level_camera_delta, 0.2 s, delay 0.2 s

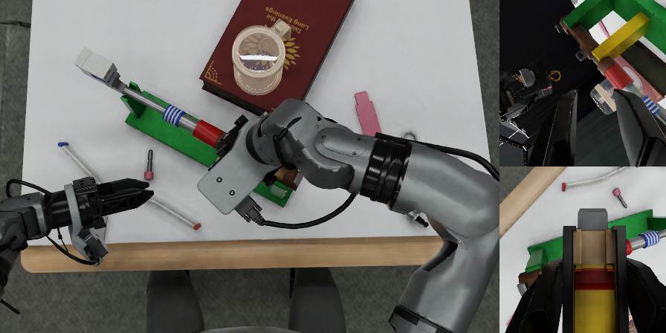R -20 723 136, -37 93 -6, -71 -24 67, 40. L -151 796 113, 92 28 27, -38 79 48, 28. Camera 952, 0 98 18, 100 0 0

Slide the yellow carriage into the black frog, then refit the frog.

R505490511489537510460 L500500500500500500499
